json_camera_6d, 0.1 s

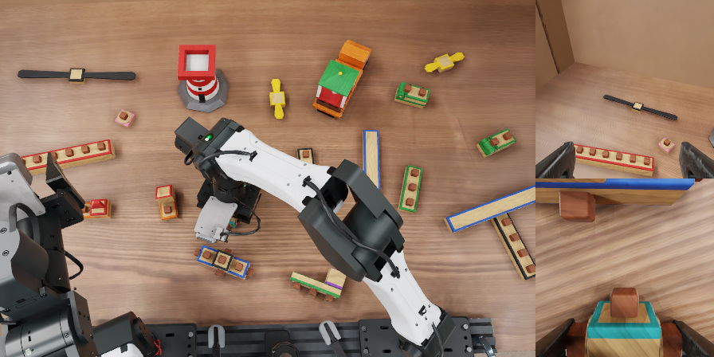R -75 72 889, -6 55 83, -94 -30 13, 57. L -324 -11 611, -37 -77 52, 92 -36 13, 63. Camera 885, 1 -31 -95
{"right": {"position": [-0.075, 0.072, 0.889], "rotation": [-0.323, 0.780, -0.537, -0.944, -0.302, 0.129], "gripper": 0.057}, "left": {"position": [-0.324, -0.011, 0.611], "rotation": [-0.087, -0.527, -0.845, 0.924, -0.360, 0.129], "gripper": 0.063}}

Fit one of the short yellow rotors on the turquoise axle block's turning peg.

{"right": {"position": [-0.077, 0.048, 0.858], "rotation": [-0.384, 0.759, -0.526, -0.911, -0.403, 0.084], "gripper": 0.017}, "left": {"position": [-0.321, -0.013, 0.612], "rotation": [-0.093, -0.527, -0.845, 0.930, -0.349, 0.115], "gripper": 0.062}}
